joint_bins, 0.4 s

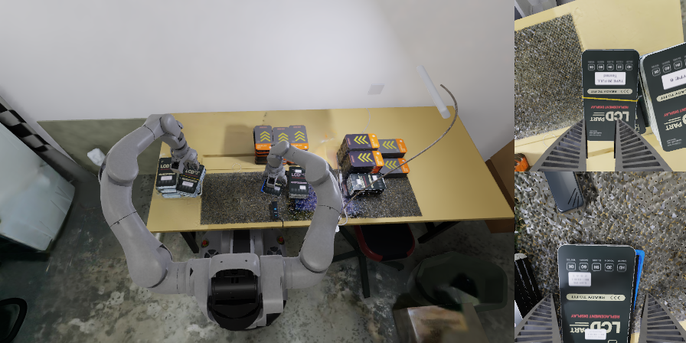R joints 9 -24 -132 -63 -9 29 45, 597 -188 20, 13 -5 -99, 30 95 -1, 120. L joints -36 31 139 -72 37 -61 -15, 585 229 206, 15 -4 -99, 27 96 0, 39. Camera -170 -43 1379, 53 -3 -85, -5 -100 1

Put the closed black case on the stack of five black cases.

126 130 129 135 128 132 127 254 128 128 128 128 128 128 128 84
